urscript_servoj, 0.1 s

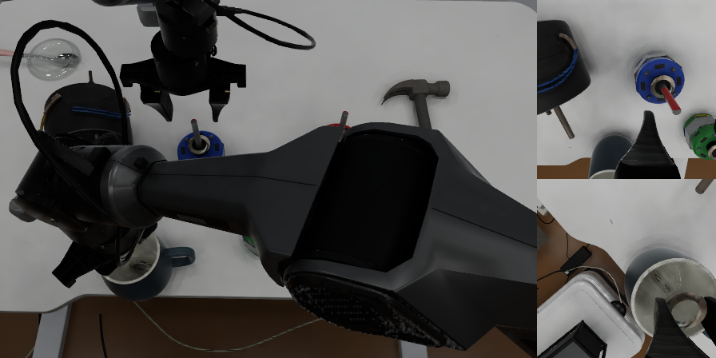R joints 69 143 -110 -7 53 22, 204 169 112, 10 12 -99, 77 -64 0, 31. L joints -33 126 -89 6 53 -36, 376 92 152, 0 0 -100, 1 -100 0, 54. Camera 4 -7 685, 45 0 -89, 1 -100 1
servoj([1.2095, 2.4995, -1.9126, -0.1257, 0.9202, 0.3786]) # right
rq_move(175) # right
servoj([-0.5796, 2.1953, -1.5594, 0.1023, 0.9322, -0.6246]) # left
rq_move(117) # left

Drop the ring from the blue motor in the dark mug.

rq_move(193) # right
rq_move(118) # left
